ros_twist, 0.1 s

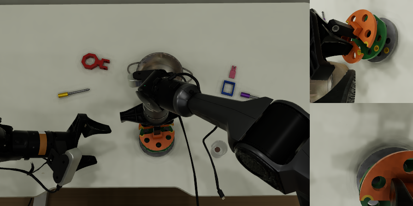R 278 3 83, 5 1 -100, 16 -99 0, 24. L 203 137 105, 16 -81 -57, -58 39 -72, 92. Camera 6 -3 885, 37 1 -93, 3 -100 0

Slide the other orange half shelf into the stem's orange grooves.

right_twist: {linear: {x: -0.024, y: -0.002, z: 0.000}, angular: {x: 0.00, y: 0.00, z: 0.00}}
right_gripper: {position: 0.019}
left_twist: {linear: {x: 0.000, y: 0.000, z: 0.000}, angular: {x: 0.00, y: 0.00, z: 0.00}}
left_gripper: {position: 0.093}
